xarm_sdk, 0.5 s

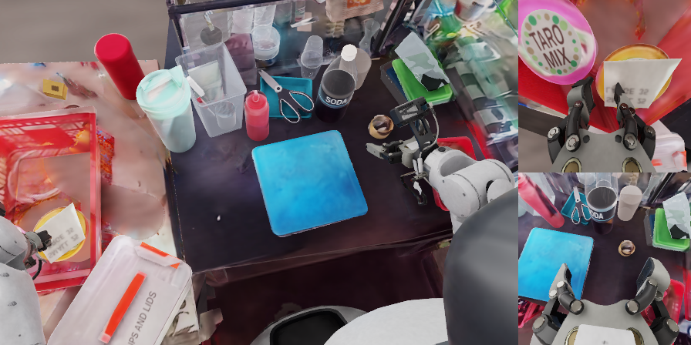R 454 -253 194, 80 10 -59, 13 -99 2, 121. L 467 598 92, 23 16 -96, 41 -91 -5, 34. Camera 175 152 954, 34 -11 -93, -30 -95 0
right.set_servo_cartesian([453.6, -252.8, 193.9, 178.5, -53.5, 8.8])
right.set_gripper_position(850)
left.set_servo_cartesian([467.3, 597.6, 91.8, -177.2, -16.1, 23.7])
left.set_gripper_position(240)

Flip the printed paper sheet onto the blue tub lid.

left.set_servo_cartesian([468.4, 598.3, 90.9, -177.1, -15.9, 23.5])
left.set_gripper_position(235)
